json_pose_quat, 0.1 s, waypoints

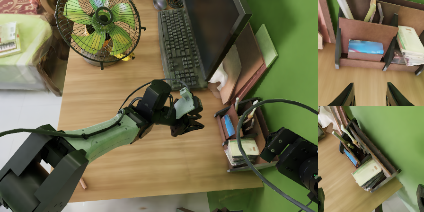R 159 -349 296, 56 -29 -78, -57 -82 -10, 98. L 303 -219 106, -7 -93 -37, -98 -1 22, 34. Camera 95 -61 675, 43 -6 -90, -7 -100 3
{"right": {"position": [0.159, -0.349, 0.296], "rotation": [0.052, 0.895, -0.299, 0.328], "gripper": 0.098}, "left": {"position": [0.303, -0.219, 0.106], "rotation": [0.454, 0.630, -0.536, 0.331], "gripper": 0.034}}

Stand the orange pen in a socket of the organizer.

{"right": {"position": [0.159, -0.349, 0.297], "rotation": [0.053, 0.895, -0.298, 0.328]}, "left": {"position": [0.304, -0.180, 0.112], "rotation": [0.418, 0.702, -0.494, 0.296], "gripper": 0.038}}
